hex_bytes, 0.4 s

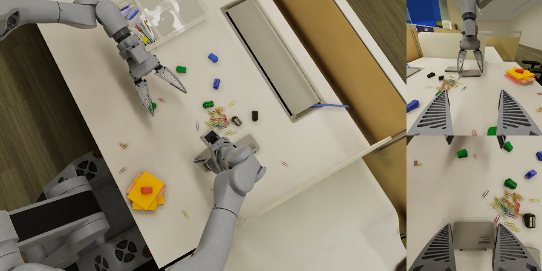R 24 1306 271, -25 92 29, 74 -1 67, 107. L -110 1253 423, 56 37 -74, -80 0 -60, 119. Camera 1330, 0 97 24, 100 0 0

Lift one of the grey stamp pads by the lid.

7FD7FC8148008008001E5800800800800800800006
